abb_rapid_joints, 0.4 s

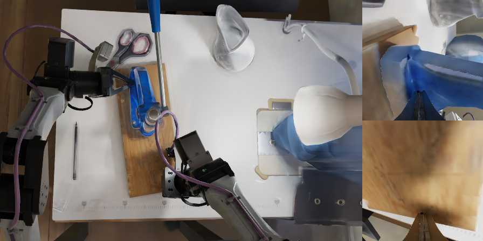R joints 25 89 42 -42 -25 28, 181 -69 38, -16 39 -91, -9 -92 -38, 0. L joints -7 130 81 -13 64 -21, 443 27 64, 10 -92 -39, -12 -40 91, 0. Camera 212 26 1004, 14 -14 -98, -2 -99 14
T_ROB_R: MoveAbsJ [24.5,89.0,42.1,-41.8,-24.8,28.3], vmax, fine, tool0;
T_ROB_R: g_MoveTo 0.0;
T_ROB_L: MoveAbsJ [-6.8,129.7,80.5,-12.9,64.0,-21.0], vmax, fine, tool0;
T_ROB_L: g_MoveTo 0.0;

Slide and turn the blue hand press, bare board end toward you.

T_ROB_R: MoveAbsJ [16.2,96.5,51.8,-55.7,-27.0,13.3], vmax, fine, tool0;
